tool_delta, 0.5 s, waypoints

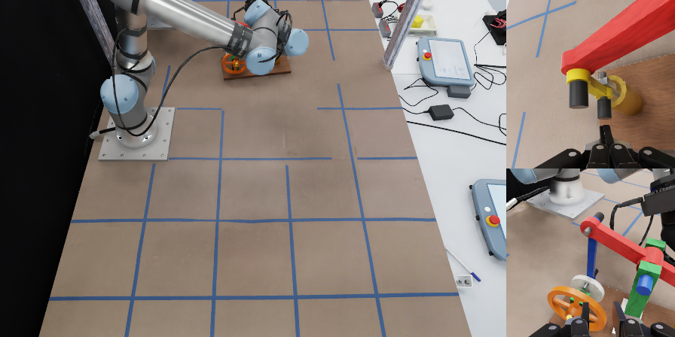R -7 821 1027, -44 58 69, 84 0 54, 26. L 86 905 1197, 50 75 -43, -86 50 -13, 0. Camera 1018, 0 86 51, 100 0 0

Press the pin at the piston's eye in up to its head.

R500500500501500500499 L510500506500500500500
